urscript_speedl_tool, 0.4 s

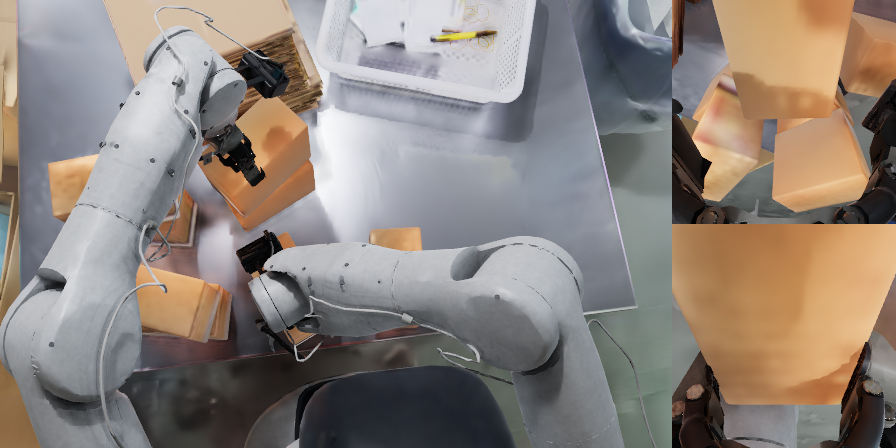R -56 1099 108, -1 100 1, 86 1 51, 90. L -162 928 327, 0 100 0, 71 0 -71, 120. Camera 1261, 0 97 23, 100 0 0

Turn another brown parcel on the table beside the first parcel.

speedl(in_tool([-0.005, 0.039, 0.009, 0.01, 0.00, -1.17]), a=5) # right
rq_move(115) # right
speedl(in_tool([0.000, 0.000, 0.000, 0.00, 0.00, 0.00]), a=5) # left
rq_move(0) # left
